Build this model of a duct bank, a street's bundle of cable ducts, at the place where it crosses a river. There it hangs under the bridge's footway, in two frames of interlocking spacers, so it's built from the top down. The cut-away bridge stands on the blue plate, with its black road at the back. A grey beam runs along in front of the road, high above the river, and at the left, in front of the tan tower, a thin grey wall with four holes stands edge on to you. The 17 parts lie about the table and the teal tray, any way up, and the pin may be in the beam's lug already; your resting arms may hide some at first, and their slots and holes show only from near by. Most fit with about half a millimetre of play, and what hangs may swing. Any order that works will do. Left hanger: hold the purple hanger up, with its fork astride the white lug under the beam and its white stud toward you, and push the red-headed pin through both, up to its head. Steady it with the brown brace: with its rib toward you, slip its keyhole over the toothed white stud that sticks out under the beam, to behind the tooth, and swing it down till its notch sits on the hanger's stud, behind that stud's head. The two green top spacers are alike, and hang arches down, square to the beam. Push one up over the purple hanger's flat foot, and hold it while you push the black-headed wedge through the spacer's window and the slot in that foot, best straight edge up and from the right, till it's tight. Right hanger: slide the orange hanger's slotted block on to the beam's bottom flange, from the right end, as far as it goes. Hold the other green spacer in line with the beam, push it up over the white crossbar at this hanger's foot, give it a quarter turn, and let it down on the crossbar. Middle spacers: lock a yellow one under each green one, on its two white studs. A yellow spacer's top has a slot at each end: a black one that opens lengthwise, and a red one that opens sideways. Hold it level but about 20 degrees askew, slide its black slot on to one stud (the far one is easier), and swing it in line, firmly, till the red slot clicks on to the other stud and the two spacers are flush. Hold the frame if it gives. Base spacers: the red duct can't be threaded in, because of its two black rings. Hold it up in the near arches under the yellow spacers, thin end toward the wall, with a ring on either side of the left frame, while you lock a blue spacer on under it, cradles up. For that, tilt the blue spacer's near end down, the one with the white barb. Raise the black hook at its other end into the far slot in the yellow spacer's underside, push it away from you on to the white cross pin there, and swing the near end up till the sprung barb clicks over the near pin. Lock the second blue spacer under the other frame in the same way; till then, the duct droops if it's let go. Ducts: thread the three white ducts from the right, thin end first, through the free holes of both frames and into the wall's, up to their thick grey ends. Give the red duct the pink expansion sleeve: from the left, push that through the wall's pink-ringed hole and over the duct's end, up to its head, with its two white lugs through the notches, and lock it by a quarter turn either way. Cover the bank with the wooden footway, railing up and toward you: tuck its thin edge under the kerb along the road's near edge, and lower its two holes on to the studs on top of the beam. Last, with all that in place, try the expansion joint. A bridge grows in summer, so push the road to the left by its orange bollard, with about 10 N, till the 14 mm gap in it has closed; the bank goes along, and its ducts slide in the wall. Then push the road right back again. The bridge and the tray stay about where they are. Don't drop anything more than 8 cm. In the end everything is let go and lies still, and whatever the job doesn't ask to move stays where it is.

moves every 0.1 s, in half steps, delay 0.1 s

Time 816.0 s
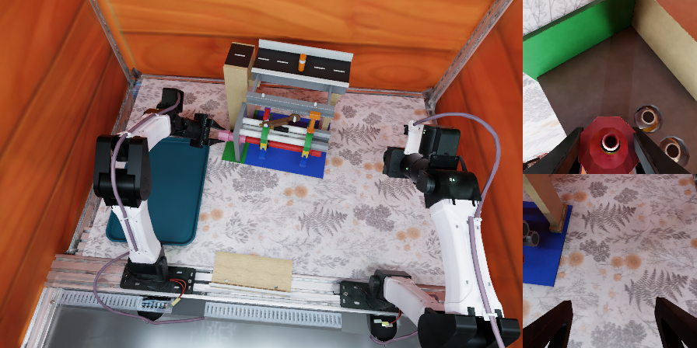C563 R592677351505573569600500493059 L476714392578558522517446582034

L500500502500500500467
L500498502
L500498502
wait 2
L500494500510498499490
L498488500520496498490
L498488500530494498490
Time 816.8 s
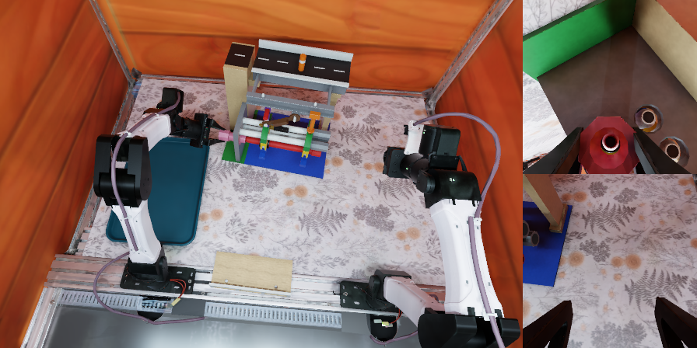C563 R592677351505573569600500493059 L476714392578559522517446582034

L496488500538494497490
L496484498540494495490
L496482496541496491490
L496482496541498491490
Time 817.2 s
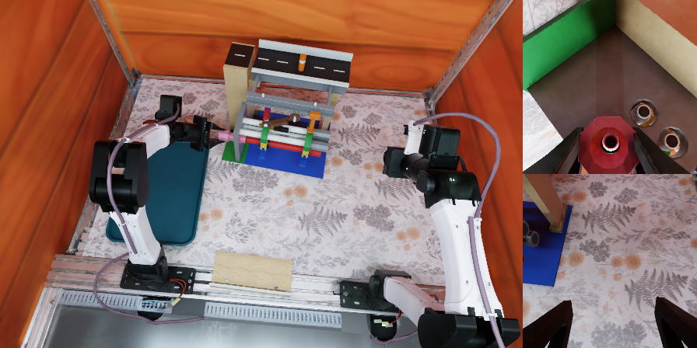C563 R592677351505573569600500493059 L476714392579553531515434574034

L496482496539498489490
L498490494535500489490
L499496492531500489490
L499500492527500492490
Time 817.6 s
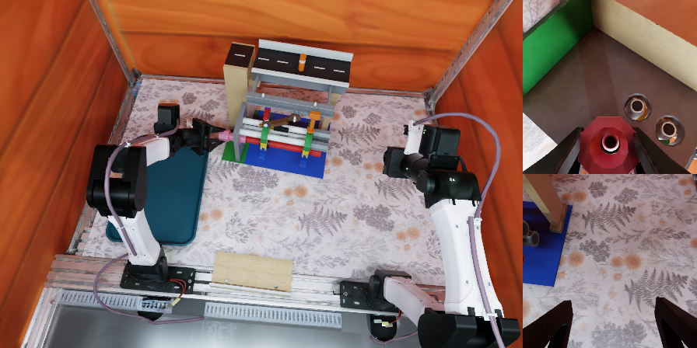C563 R592677351505573569600500493059 L476714392580543541512420559034

L499498490527500492490
L497498490531500491490
L497498488535500489490
L499498488537502489490
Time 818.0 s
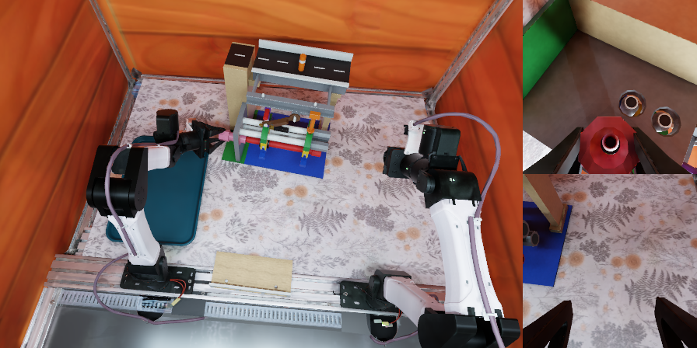C563 R592677351505573569600500493059 L476713392581534548510412546034

L499498488537502489490
L499498486537504489490
L499498488537502489490
L497498488537500491490
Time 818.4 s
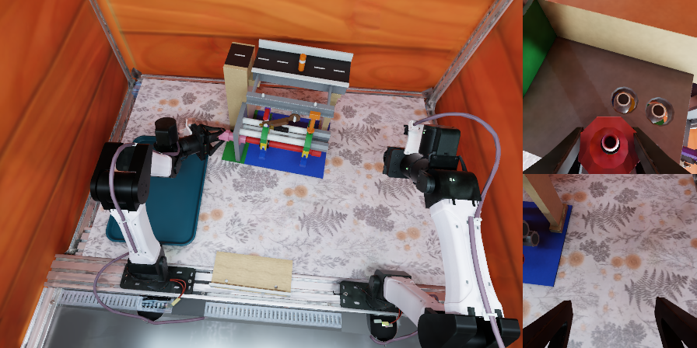C563 R592677351505573569600500493059 L476713393582523552507405531034

L497498490537498491490
L494496495538496493490
L492498497534496493490
L492498497528494494490
